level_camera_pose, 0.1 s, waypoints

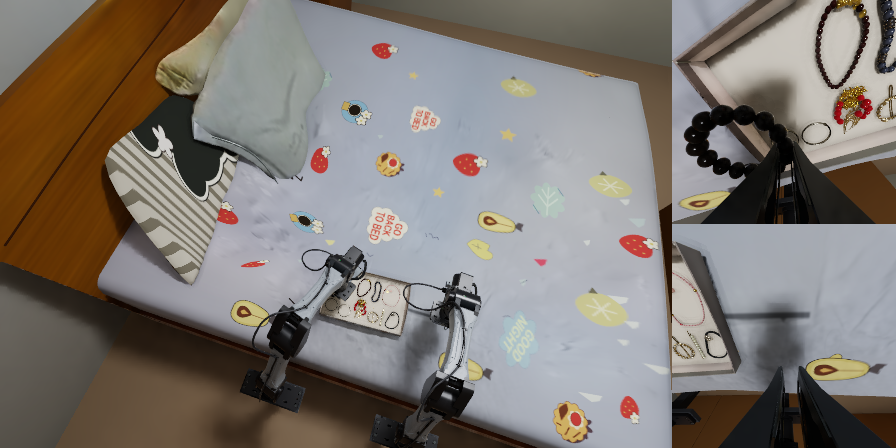R 348 1236 235, -2 100 -1, 95 1 -32, 16. L 7 1282 342, -3 100 -4, 78 0 -62, 14. Camera 1375, 0 90 43, 100 0 0
R587809309498600499595501468016 L502821336497600496578500438014

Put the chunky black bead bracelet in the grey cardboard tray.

R587809309499600498595501468016 L507819338498600496575499434009
